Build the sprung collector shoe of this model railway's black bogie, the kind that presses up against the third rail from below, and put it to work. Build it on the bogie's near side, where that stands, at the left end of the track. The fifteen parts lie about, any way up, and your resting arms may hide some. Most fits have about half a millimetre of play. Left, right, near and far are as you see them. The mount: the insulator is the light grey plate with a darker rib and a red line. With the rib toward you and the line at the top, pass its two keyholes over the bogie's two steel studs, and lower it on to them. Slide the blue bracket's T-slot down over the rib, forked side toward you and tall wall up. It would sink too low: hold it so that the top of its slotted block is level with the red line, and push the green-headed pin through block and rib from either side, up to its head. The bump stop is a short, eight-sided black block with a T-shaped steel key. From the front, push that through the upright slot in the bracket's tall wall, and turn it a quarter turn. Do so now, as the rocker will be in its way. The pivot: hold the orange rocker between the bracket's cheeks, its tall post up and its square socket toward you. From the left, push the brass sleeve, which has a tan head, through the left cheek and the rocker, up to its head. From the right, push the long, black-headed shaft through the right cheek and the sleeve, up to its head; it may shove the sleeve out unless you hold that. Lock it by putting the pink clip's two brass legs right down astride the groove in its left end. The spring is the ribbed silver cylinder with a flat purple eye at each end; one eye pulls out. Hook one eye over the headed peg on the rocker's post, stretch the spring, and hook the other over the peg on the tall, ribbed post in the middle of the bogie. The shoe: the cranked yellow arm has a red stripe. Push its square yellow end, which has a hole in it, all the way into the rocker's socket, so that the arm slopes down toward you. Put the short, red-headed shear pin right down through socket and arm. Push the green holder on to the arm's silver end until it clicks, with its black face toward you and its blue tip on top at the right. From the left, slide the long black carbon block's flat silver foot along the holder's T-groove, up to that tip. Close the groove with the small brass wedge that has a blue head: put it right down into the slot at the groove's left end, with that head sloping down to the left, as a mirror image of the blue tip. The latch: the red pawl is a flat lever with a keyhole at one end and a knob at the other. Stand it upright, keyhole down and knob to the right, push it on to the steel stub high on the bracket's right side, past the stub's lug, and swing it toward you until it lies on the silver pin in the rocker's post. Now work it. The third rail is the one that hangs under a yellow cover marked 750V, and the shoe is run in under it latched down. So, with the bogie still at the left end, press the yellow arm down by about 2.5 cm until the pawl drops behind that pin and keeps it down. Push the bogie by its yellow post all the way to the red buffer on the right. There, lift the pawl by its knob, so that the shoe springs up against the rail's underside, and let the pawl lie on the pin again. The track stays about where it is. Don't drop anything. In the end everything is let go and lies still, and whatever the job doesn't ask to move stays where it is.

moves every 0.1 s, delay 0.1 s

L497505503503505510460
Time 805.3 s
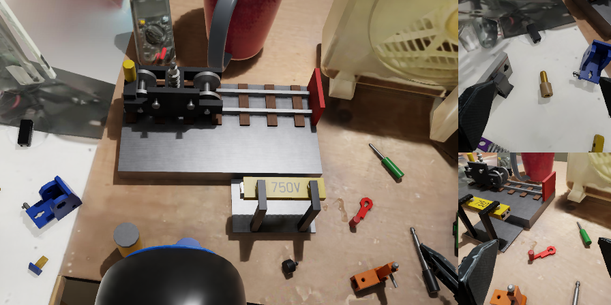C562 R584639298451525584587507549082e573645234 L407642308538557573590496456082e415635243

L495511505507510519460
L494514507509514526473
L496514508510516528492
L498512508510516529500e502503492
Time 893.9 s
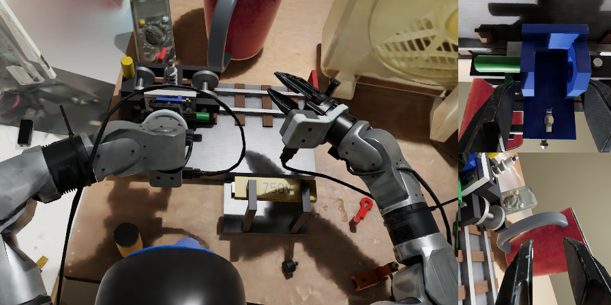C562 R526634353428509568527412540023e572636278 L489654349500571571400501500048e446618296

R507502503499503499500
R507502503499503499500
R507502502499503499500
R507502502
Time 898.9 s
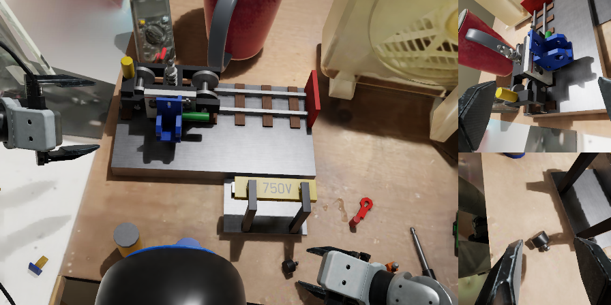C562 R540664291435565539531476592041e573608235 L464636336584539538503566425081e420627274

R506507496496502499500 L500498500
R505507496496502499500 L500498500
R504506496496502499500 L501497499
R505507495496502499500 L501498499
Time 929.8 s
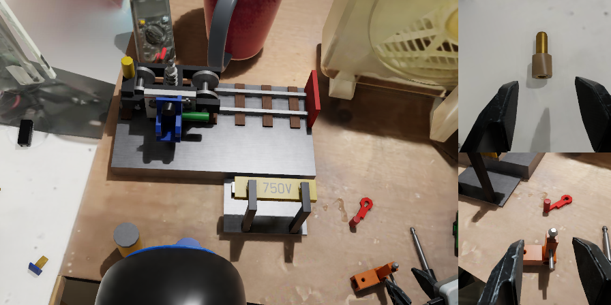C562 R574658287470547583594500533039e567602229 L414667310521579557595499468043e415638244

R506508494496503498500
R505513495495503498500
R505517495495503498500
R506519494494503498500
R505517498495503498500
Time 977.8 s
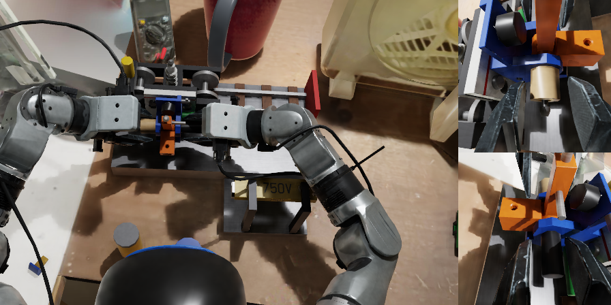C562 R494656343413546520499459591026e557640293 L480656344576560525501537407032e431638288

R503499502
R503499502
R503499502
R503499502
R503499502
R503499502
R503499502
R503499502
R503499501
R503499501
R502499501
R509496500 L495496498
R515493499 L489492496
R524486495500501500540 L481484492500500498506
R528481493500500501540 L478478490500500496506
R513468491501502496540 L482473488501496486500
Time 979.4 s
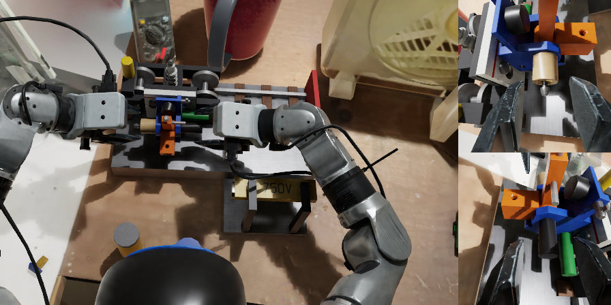C562 R500653343414547521499459591049e560637292 L475653343576560526502537407035e428637286

R495456491502503491523 L488473488501493476500
R485460484506504484511 L488471484501490470500
R486473480508505480500 L485467482502489468500
R492489481508504481500 L480471475501489470500
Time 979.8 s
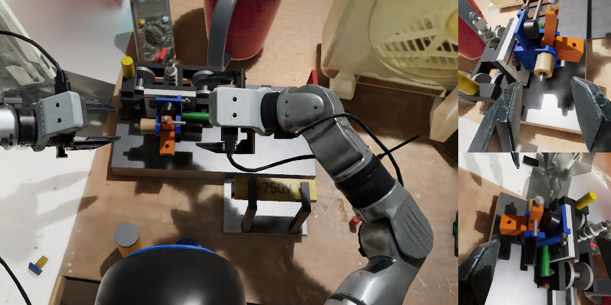C562 R498638339421555527496452588081e562628292 L468646338585539535522533408037e422639276

R496494487508504485500 L479474470501490471500
R501500495504503492500 L481482468501491476500
R504500501502503497500 L484487469501493480500
R505501504 L486494470501495486500
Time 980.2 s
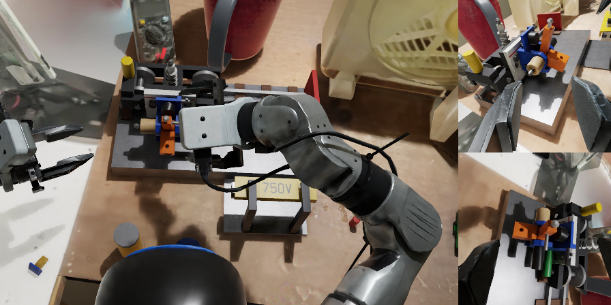C562 R494635332430565531488447584081e560621293 L460643328587515546544518412037e416640259

R504500504 L486499471500496490500e499503464
R505500504 L484506470498496495500e501503465
R505500505 L482511468496496499500
R505500504 L478520461492498508500
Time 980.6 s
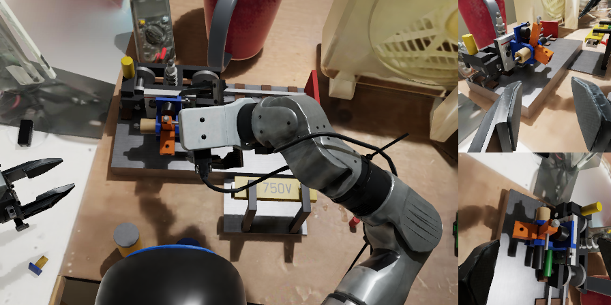C562 R494635332431565532488446583081e560621293 L454647317585507552551507415037e415640245

R504500504 L475525456489500514500
R504500504 L473527455485502521500
R504500504 L473526457482503524500
R504500504 L474522461481504527500
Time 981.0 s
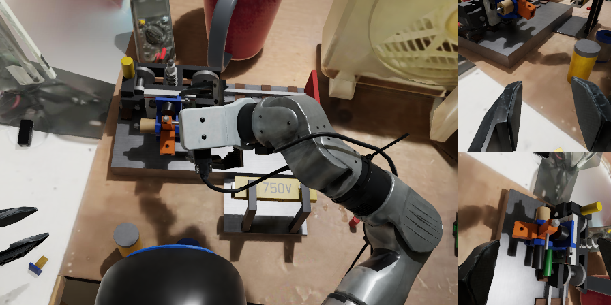C562 R494635332431565532488446583081e560621293 L445656301582529549551501414037e417636233

R504500504 L473518464481504528500
R504499504 L472516467481503529500
R503499503 L471515468481502529500
R502499502 L471513468482501530500
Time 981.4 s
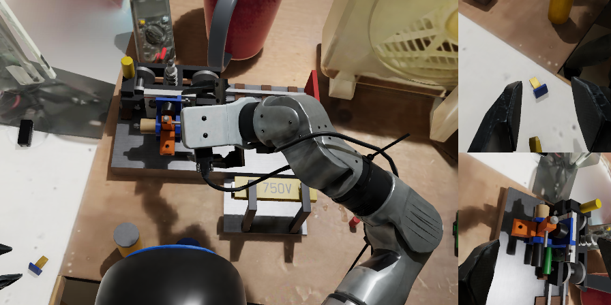C562 R495636333431565533489446584081e561621293 L437662289569564534546497411037e419629228

L471512468483500531500
L471511467485501532500
L471510467486502532500e512474488
L471508466487504533500e514472487
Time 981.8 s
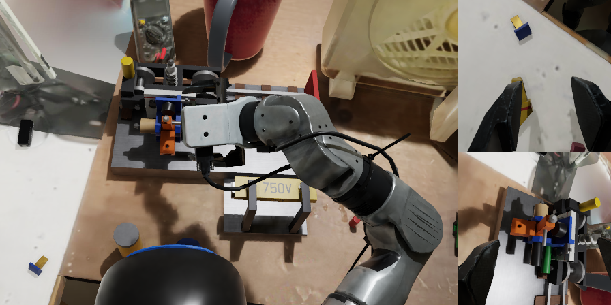C562 R495635333431565533490446584081e561621293 L428666278542589519545497411037e421623224

L473504467488506533500
L477499471490509531500
L478498469489509529500
L481497471489510526500e518473492
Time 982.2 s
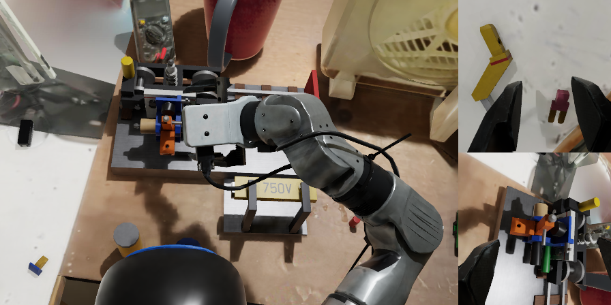C562 R495635333431565533490446584081e561621292 L421667268508600505536502407037e426616220

L484496473489510524500e519470495
L490497483492507515500
L493497493496503508500
L494499495497499503500
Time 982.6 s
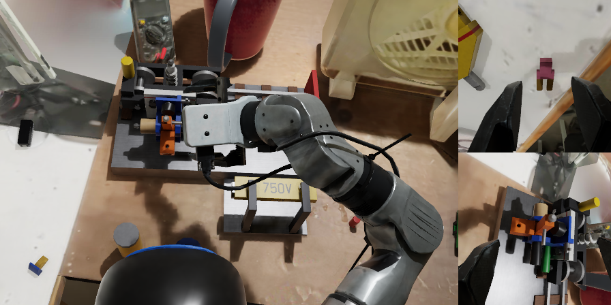C562 R496635333431565533490446584081e561621292 L418666262485599497525501403037e430609218

L495500493497498502500
L495500492497497502500
L495500492497497502500
L494500493497497502500
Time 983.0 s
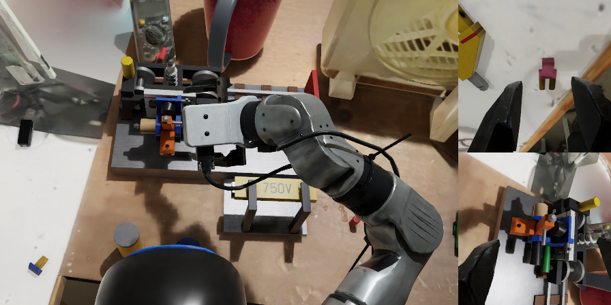C562 R496635333431565533490446584081e561621292 L418666262485599497523501403037e430609218

L494500493497497502500
L494500493497497501500
L494500493497497501500
L494500493497497501500
L495501492497497501500
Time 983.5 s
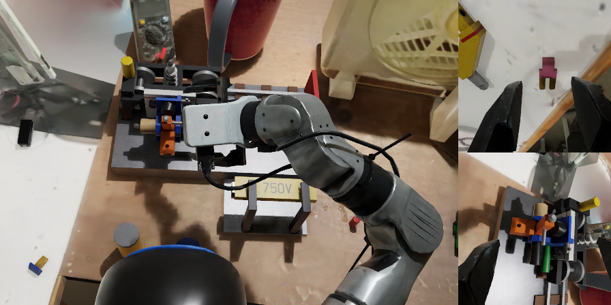C562 R496635333431565533490446584081e561621292 L418665262484599497524501403037e430609218

L495501492497497501500
L496501494497498501500
L496500495497498501500
L496500494497498501500
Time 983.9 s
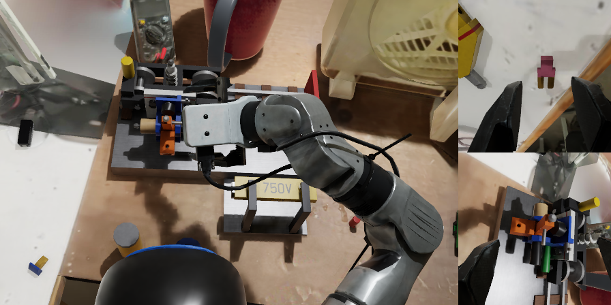C562 R496635333431565533490446584081e561621292 L418666262484599497524501403037e430609218

L496500495498498501500
L496500495498498501500
L496500495498498501500
L496500495498498501500
L496500495498498501500
L496500495498498501500
L496500495498498501500
L497500496
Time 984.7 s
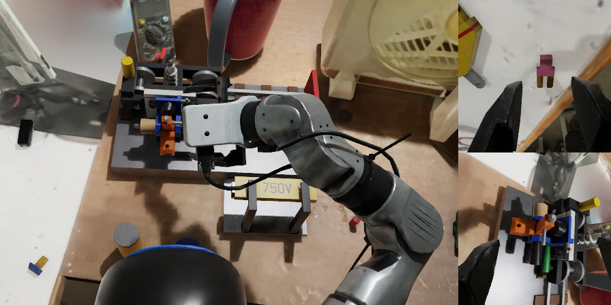C562 R496635333431565533490446584081e561621292 L417666261484599496525500403037e430608218

L499501497
L500501498
hold
hold
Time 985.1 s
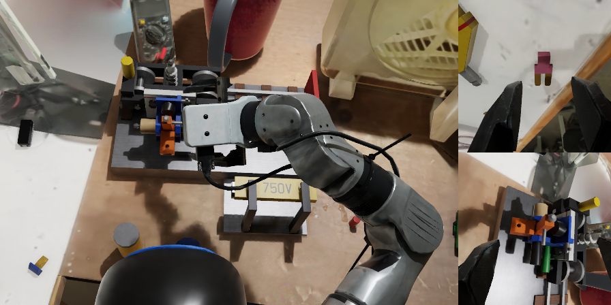C562 R496635333431565533490446584081e561621292 L417666261484599495526499403037e431608218

hold
L499507499
L498513499
L497518499499499500500
L498519500
L498519499
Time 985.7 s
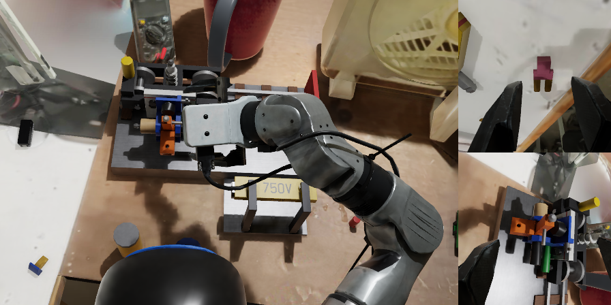C562 R496635333431565533490446584081e561621292 L416670261484599494526498404037e429608219

L497518499
L498515499
L498512499
L498509499
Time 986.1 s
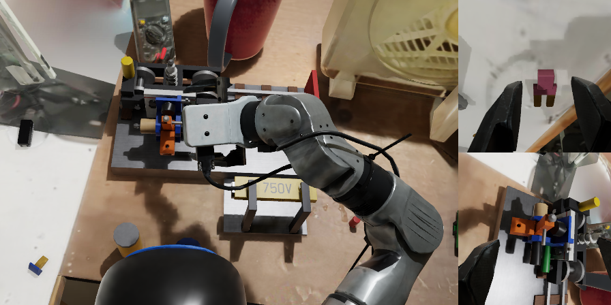C562 R496635333431565533490446584081e561621292 L416676260484599494527498404037e427609221

L498507499
L499504500
L499503500
L500502500500500499462
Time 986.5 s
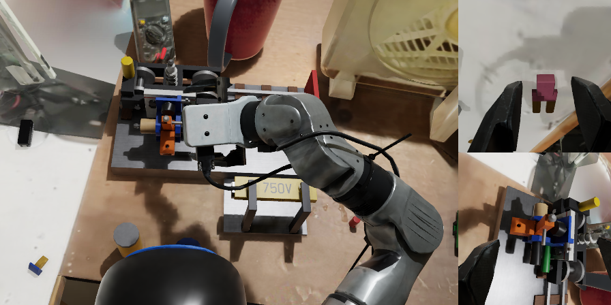C562 R496635333431565533490446584081e561621292 L415678260484598494527498404037e427609222

L500501500500500499462
L501501499499500499477
L502500501500501499487e500496503
L501500501500501499487
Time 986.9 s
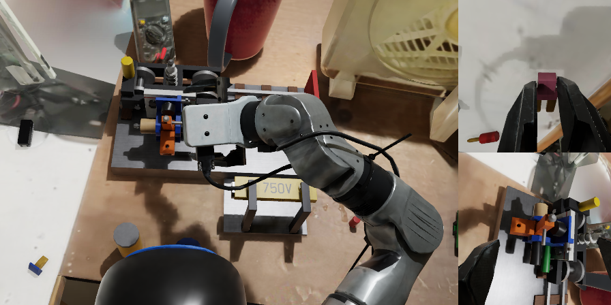C562 R496635333431565533490446584081e561621292 L414678260484598493527498404014e427609222

L502500501500501499487
L502500502
L502500501
L502500501
L502500501
L502500501
L502500501
L502500501
L502500501
L502500501
L502500501
L502500501
L502500501
hold
L501492502
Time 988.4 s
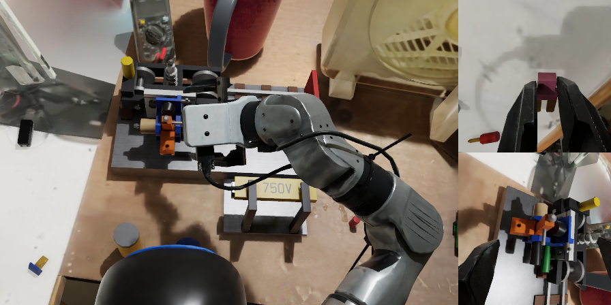C562 R496635333431565533490446584081e561621292 L414678260484598493527498404014e427608222

L501484502501500500490
L507476516511496494490
L513473530520492488490
L518472537525492483490
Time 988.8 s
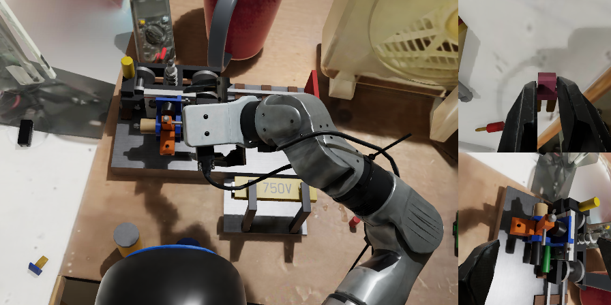C562 R496635333431565533490446584081e561621292 L416672263488599500529504405013e429609220

L519472535525493481490
L520475532525496479490
L520477531525499478490
L519480529525501477490
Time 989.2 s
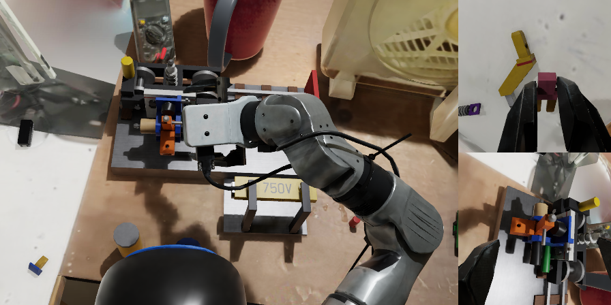C562 R496635333431565533490446584081e561621292 L423663275510595530539524411013e430615215

L518483528524502476490
L516486528523503475490
L516488528523503474490
L515490529522503473490
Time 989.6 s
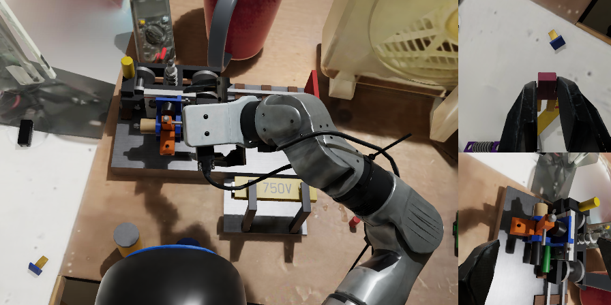C562 R496635333431565533490446584081e561621292 L429657285535575555546538420013e428624215

L515492529521503472490
L517494530518505472490
L518496531517506471490
L523496534514509471490e485533533
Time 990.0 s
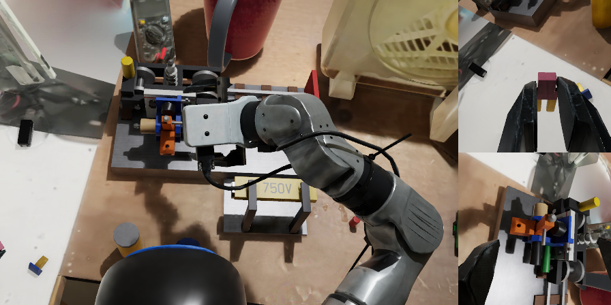C562 R496635333431565533490446584081e561621292 L435654296559543569555541427013e423634220

L526497536512511471490
L531496535507515477490
L532496533503518482490
L532491530500520490490
